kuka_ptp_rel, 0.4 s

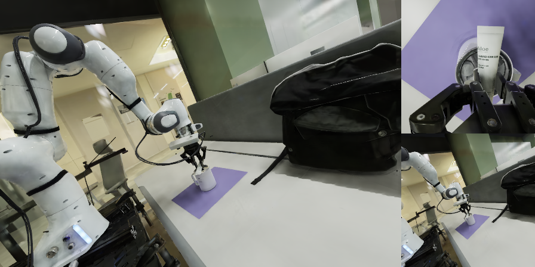R joints -14 24 11 -137 -8 160 -43, 495 -8 122, -1 2 -100, -72 69 2, 26. Camera 191 -698 419, 47 86 -19, 77 -51 -38

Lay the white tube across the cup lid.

PTP_REL {A1 -0.74, A2 0.04, A3 0.67, A4 0.09, A5 -0.09, A6 -0.33, A7 0.09}
GRIP(0.0)
